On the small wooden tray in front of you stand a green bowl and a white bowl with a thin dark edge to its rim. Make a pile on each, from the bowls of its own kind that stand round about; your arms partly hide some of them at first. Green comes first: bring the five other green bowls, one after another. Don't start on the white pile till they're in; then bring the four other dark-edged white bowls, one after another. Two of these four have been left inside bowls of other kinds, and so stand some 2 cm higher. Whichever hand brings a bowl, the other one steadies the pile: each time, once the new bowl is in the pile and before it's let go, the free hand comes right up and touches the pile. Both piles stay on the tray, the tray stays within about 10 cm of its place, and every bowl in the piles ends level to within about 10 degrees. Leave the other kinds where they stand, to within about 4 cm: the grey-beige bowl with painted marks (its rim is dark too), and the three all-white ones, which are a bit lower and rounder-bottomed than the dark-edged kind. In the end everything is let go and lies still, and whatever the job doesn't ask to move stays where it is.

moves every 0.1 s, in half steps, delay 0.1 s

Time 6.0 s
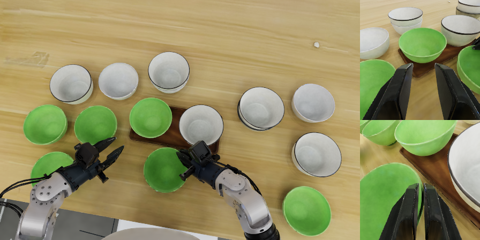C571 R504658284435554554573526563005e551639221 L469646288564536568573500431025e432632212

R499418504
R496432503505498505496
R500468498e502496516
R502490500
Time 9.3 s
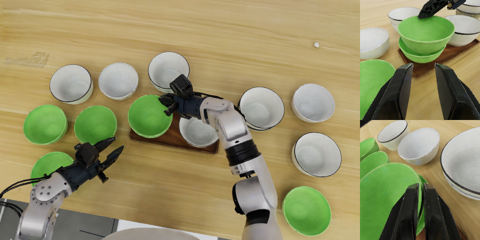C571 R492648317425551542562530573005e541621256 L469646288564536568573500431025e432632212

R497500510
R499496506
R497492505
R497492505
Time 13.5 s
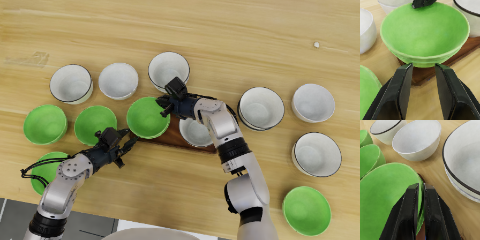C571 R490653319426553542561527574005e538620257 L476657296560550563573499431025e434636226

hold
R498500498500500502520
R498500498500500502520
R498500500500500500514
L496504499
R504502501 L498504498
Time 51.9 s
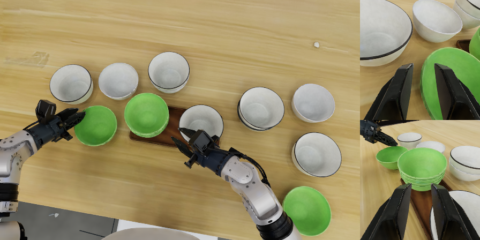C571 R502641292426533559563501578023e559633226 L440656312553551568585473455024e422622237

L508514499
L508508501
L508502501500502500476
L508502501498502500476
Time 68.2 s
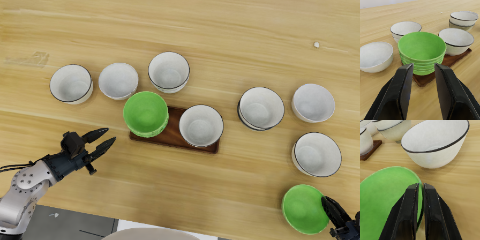C571 R592658255471544585595527518006e567620196 L467637291571531563566498425024e421622218

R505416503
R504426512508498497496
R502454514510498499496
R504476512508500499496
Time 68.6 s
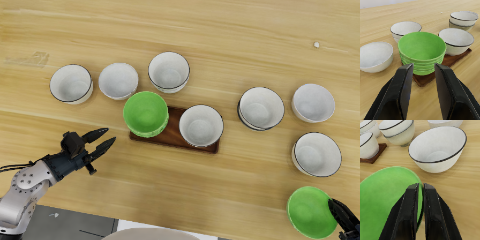C571 R592650254471546584594528517006e567615192 L467637291571531563566498425024e421622218

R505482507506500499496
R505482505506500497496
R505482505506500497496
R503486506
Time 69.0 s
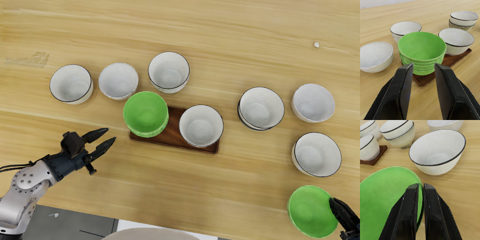C571 R592649255471545585594528517006e567615192 L467637291571531563566498425024e421622218

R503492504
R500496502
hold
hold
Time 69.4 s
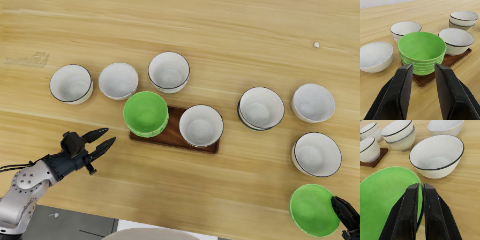C571 R592648255471544585595527518006e567614192 L467637291571531563566498425024e421622218

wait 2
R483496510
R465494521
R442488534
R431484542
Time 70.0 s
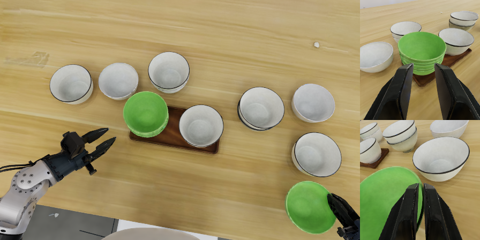C571 R589647257472544585595526518006e567614190 L467637291571531563566498425024e421622218

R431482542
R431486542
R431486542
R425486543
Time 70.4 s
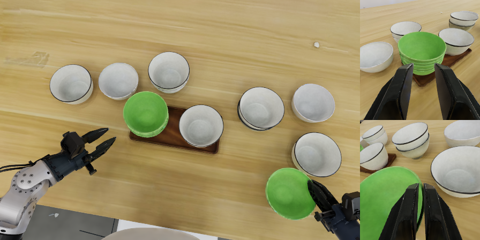C571 R577644265472544585595526518006e565615188 L467637291571531563566498425024e421622218

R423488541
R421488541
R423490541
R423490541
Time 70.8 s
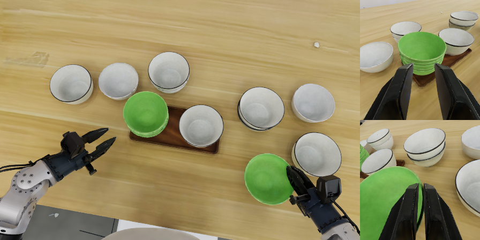C571 R565641273473544586595525518006e565617190 L467637291571531563566498425024e421622218

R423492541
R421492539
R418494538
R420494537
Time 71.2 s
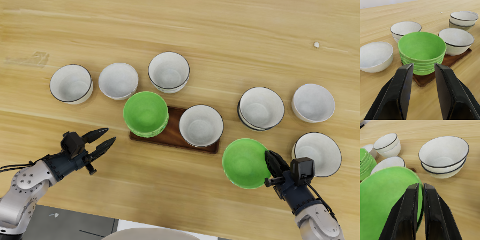C571 R554638280473543586595525518006e566620195 L467637291571531563566498425024e421622218

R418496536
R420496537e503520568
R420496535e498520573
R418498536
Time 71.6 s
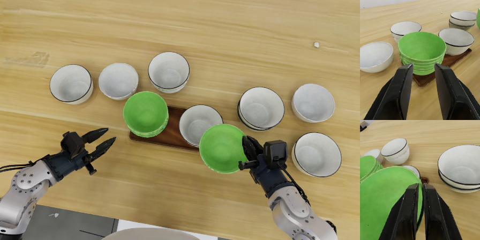C571 R540635289473543586595525518006e567626209 L467637291571531563566498425024e421622218

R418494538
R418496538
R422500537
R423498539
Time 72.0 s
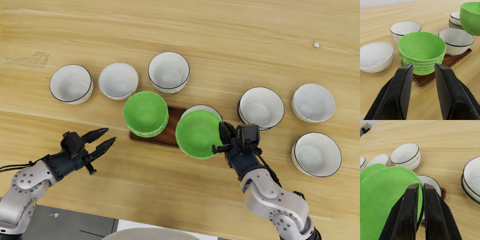C571 R527632296472543586595526518006e563629224 L467637291571531563566498425024e421622218

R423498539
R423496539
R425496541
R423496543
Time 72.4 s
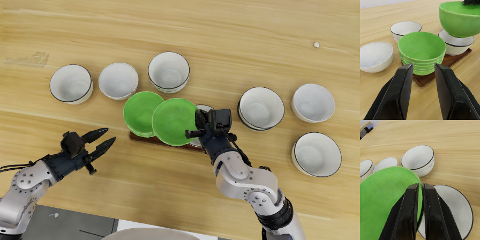C571 R514631303471544585595527518006e555631237 L467637291571531563566498425024e421622218

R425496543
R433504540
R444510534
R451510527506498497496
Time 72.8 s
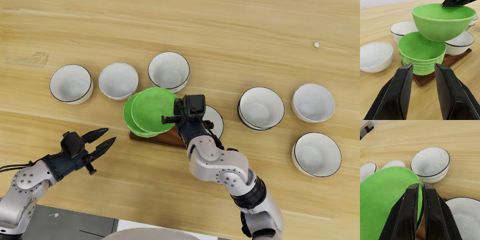C571 R503632310472546584595527517006e546631245 L467637291571531563566498425024e421622218

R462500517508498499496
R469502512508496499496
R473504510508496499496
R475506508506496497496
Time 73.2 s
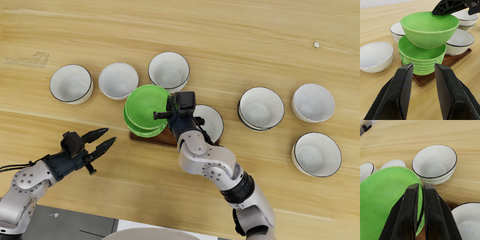C571 R500636313473546585595527516006e543631246 L467637291571531563566498425024e421622218

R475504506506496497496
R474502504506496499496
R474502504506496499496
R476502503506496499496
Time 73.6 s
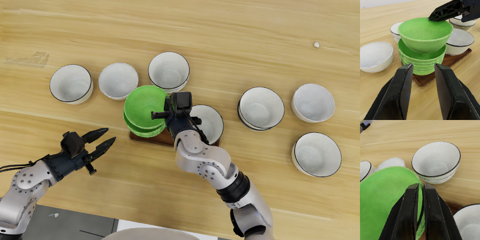C571 R498639314473546585595526516006e542631246 L467637291571531563566498425024e421622218

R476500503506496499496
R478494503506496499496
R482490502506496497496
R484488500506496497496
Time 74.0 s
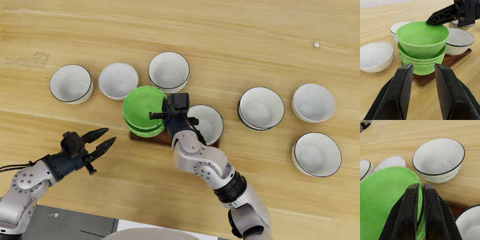C571 R497641315472546584595527516006e541632246 L467637291571531563566498425024e421622218

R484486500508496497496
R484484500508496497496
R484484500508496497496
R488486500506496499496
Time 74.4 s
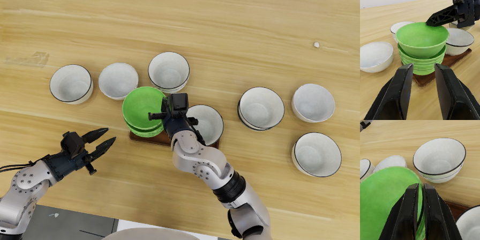C571 R496641315472546585595526517006e541632246 L467637291571531563566498425024e421622218

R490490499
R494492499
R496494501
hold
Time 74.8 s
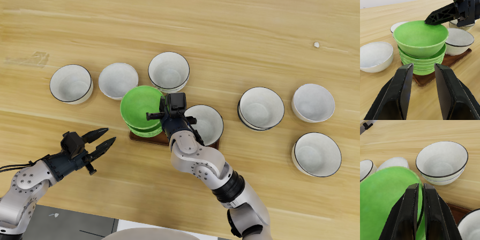C571 R495640315472544585595525519006e540632246 L467637291571531563566498425024e421622218

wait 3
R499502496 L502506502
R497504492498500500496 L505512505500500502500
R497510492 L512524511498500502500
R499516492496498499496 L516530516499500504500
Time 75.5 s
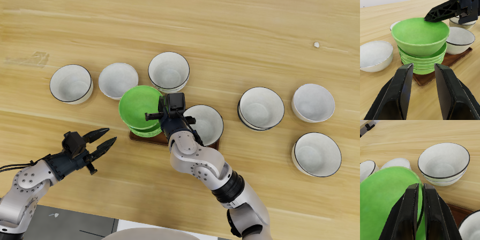C571 R495639314471543585595525519006e540632246 L467639292571531563566499425024e421623219

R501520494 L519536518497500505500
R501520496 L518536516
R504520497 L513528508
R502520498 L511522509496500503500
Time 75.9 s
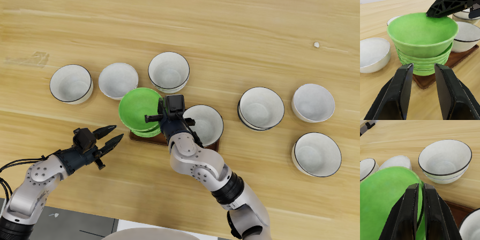C571 R494640314470544585595525520005e540632246 L470644295571534562566499425024e423625222

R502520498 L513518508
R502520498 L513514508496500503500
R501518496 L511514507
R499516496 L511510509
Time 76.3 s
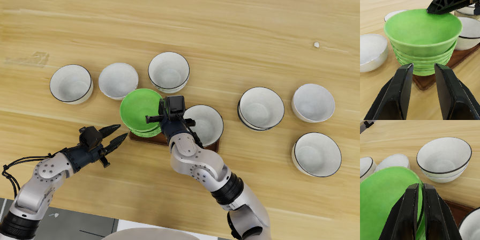C571 R495642314471544585595525520005e540633245 L471647296570536562567499425024e424627224

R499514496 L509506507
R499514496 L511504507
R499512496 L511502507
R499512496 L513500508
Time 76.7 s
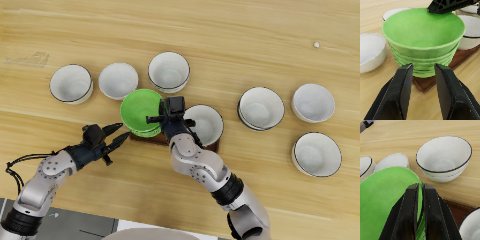C571 R495643314471544585595525520005e540633245 L473648297570537562567499425024e424627226

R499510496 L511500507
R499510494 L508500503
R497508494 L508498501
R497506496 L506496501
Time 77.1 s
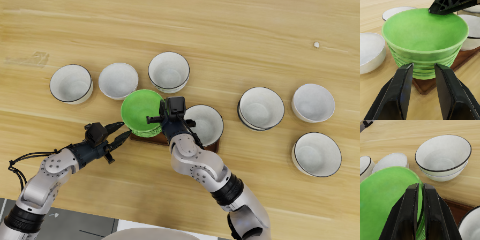C571 R495643314471544585595525519005e541633245 L473648298569537562567499426024e425628227

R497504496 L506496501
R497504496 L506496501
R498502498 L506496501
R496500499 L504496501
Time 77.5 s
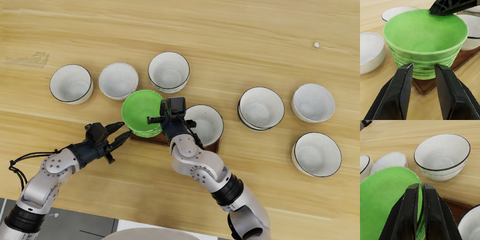C571 R495644314472545585595525519005e541633244 L473648298569537562567498426024e425628227

R496502499 L504496501
R496502499 L504496501
L504496501
R498500498500500500520 L504496501
R498500498500500500520 L504496501
R500498500500500500514 L504496501
R509498505 L502496500
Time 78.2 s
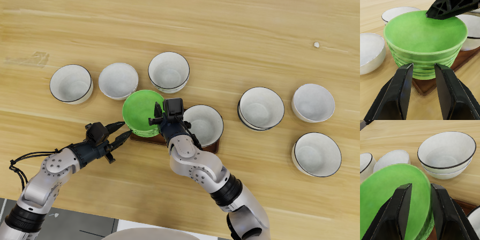C571 R494644313470545584595525521022e540633244 L474648298569537562567499426024e425628227

R509498505
R509498505
R508498503
R509484505 L490492489
R507470507 L481486476
R508466513500504502500 L484478470
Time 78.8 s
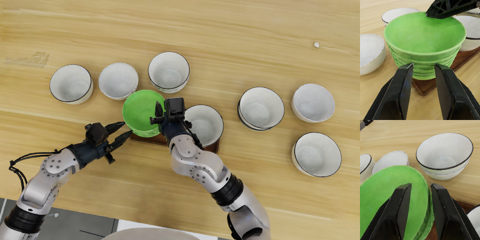C571 R495644313471545584595525520023e540633245 L474648298569537562567499426024e425628227

R511468519498506502500 L490472471
R518482530496508503500 L517468475
R526496539494510503500 L533470477500500500500
R533512552493514505500 L558478478
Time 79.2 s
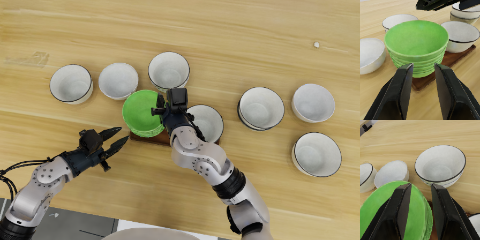C571 R497638317473545585595526516023e540630248 L474642293570535562566499425024e423625223

R539518561493516507500 L570488478500500498500
R531516552495514505500 L558500480
R535518552495516505500 L558518478
R533516552495514505500 L559528478496500501500
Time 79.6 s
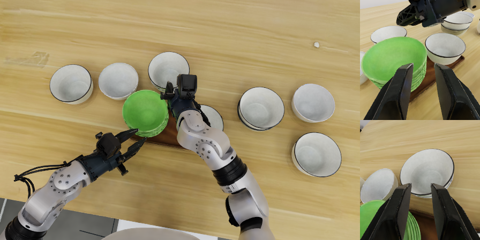C571 R502641326478548585595531508023e539627251 L485638290571532562566499425024e425629225

R536516554496514503500 L561532477
R525512535498510500500 L540528482498500502500
R520510529498508500500 L531526488
R516506526498508502500 L527526488
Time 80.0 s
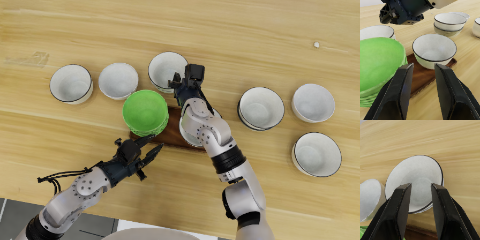C571 R506644333482550585594533500023e537624254 L494641288572531562566498425024e430633227

R518504528498508502500 L527524490
R515504522500506500500 L523526491
R513502520 L519522491500500502500
R508500517502504500500 L517520492e501500504
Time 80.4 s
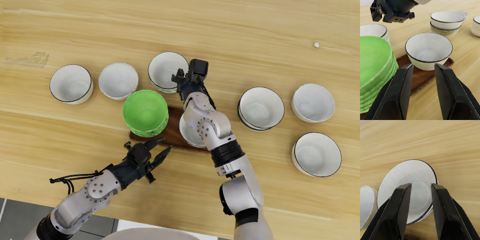C571 R509646337485551584594535496023e535622256 L499643287572531562566499425024e433635228

R510498517 L515518492e501500504
R508498515500504500500 L515518492
R510496517 L515518492
R508498511 L509516493
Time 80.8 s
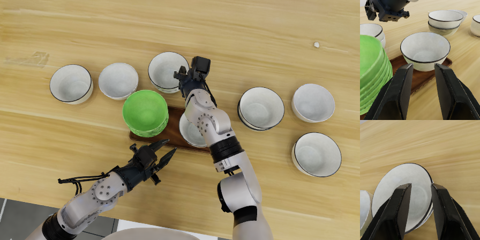C571 R510647339486552584593536493023e534620257 L501645286572530563566499425024e433635228

R505496507 L505512493
R501492504 L501510496
R499492504 L501510496
R499492504 L499510496
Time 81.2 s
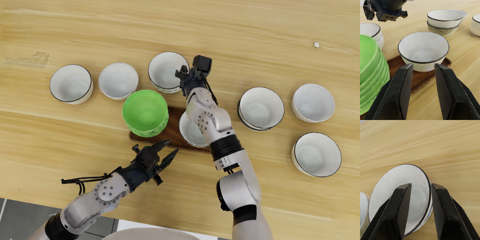C571 R511647339486552584593536493023e534619258 L502645286572530563566499425024e434636229

R499492504 L499508496
R501494504 L499508496
R500496502 L499506496
L499504496
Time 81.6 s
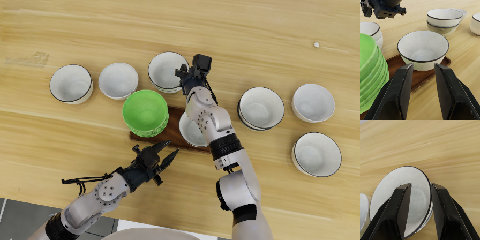C571 R511646340487552585593536493023e534619258 L502646286572531562566499425024e434636228

hold
hold
hold
hold
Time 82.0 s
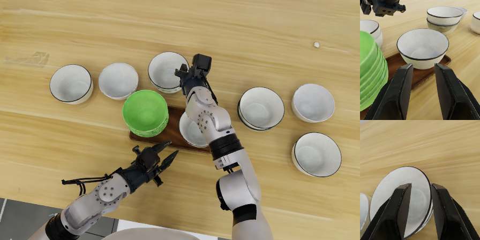C571 R511646340487552585593535493023e534619258 L502647285572531562566499425024e434636228

R500506502
R500514502
R500528502
R500538502
R502536502
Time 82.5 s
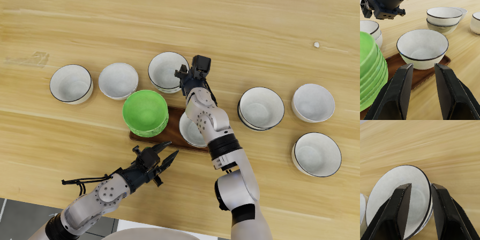C571 R510649340486551585593536494023e533619258 L502646285572531562566499425024e434636228

R504530501
R502518500
R500510500
R500504500500500500477
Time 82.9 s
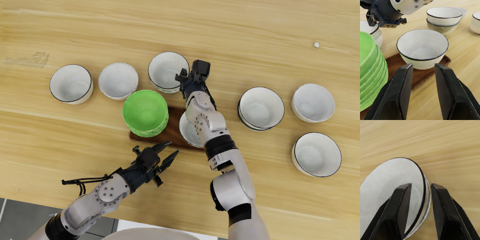C571 R511653341487551585593535493023e531619258 L502646285572531562566499425024e434636228

R500504498498500500477
R498502498500500500489
R498502498500500500495
R500502498500500500495
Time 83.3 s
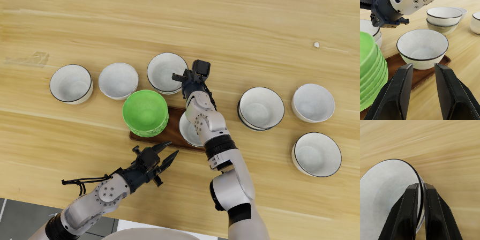C571 R511653341487551585593535493006e531619258 L502646285572531562566499425024e434636228

R498502498500500500495
R498490498
R500478500
R498452500
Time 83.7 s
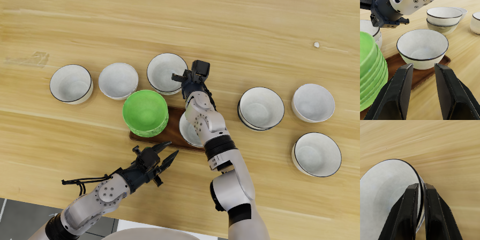C571 R511653340488552585594534493006e531619258 L502646285572531562566499425024e434636228

R500432502
R496422503
R496424503
R494446503
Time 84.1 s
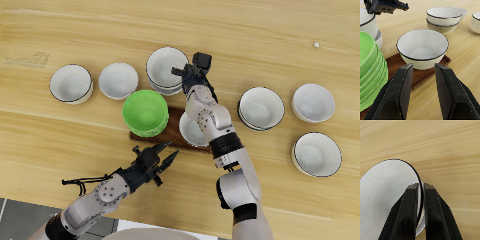C571 R511644340488553584594533493006e534618259 L502646285572531562566499425024e434636228

R498470502
R501484504
R501484506
R501486506
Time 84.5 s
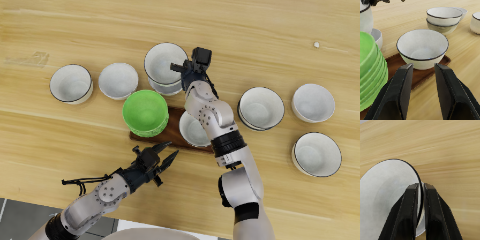C571 R511640340488553584594533493006e534617259 L502646285572531562566499425024e434636228

R503486506
R501490504
R500492502
R500494502
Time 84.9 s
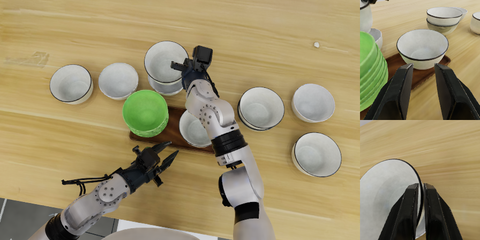C571 R511639341488552585594534493006e535616259 L502646285572531562566499425024e434636228

R498496500
hold
hold
hold
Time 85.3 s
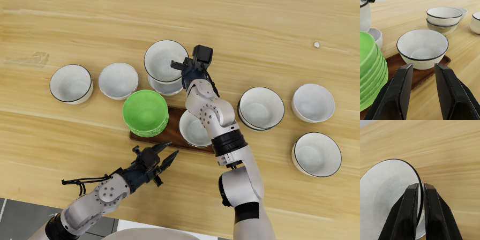C571 R511639341487551585594534493006e535616259 L502646285572531562566499425024e434636228

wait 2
R510494484498496500495
R522488467496492499495
R527482446494484499495
R527482432492478499495
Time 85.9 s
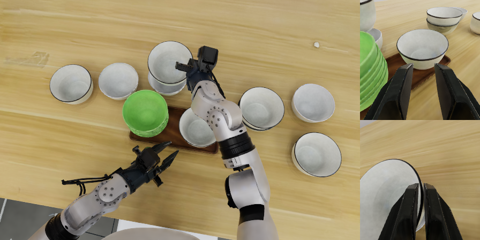C571 R514637338486552584594534494006e539618258 L502646285572531562566499425024e434636228

R523482434494478499495
R523488432494478501495
R531498429492480501495
R534504427490480499495
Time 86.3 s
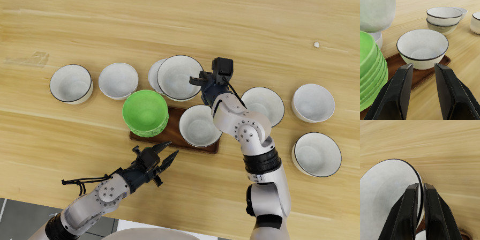C571 R520634327478555580595532504006e549621252 L502646285572531562566499425024e434636228

R531512431492480499495
R530520439492484501495
R525524446492486501495
R513514466496490503495
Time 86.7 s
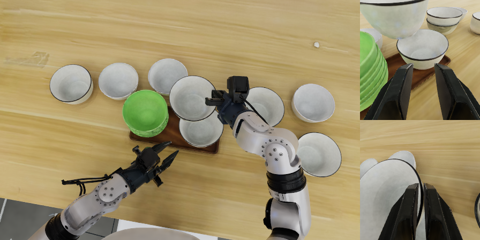C571 R527636315471559575594531512006e557623245 L502646285572531562566499425024e434636228

R513518474496492503495
R511524480496494503495
R520528481
R516526484
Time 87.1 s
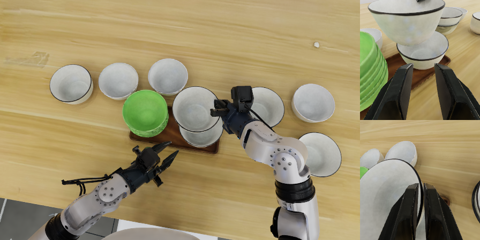C571 R528639311466560572593532517006e560624241 L502646285572531562566499425024e434636228

R516522486496500501495
R515518490
R517518490
R516522488496500501495
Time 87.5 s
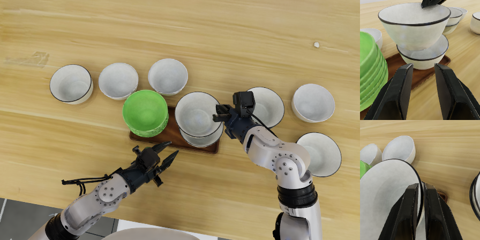C571 R529641309465560571593532519006e561624239 L502646285572531562566499425024e434636228

R517520490
R513514494
R509510495
R510508497
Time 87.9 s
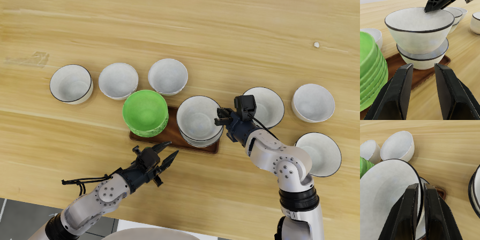C571 R530643307464561571592533520006e562625237 L502646285572531562566499425024e434636228

R510510497
R510510497
R512510496
R510508499
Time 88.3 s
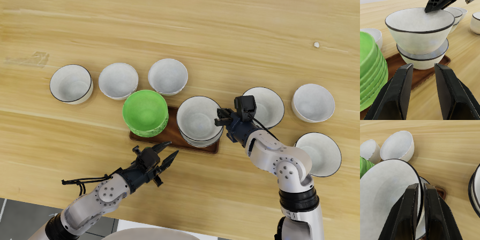C571 R530643307464561571593533519006e562625237 L502646285572531562566499425024e434636228

R506506499
hold
hold
hold
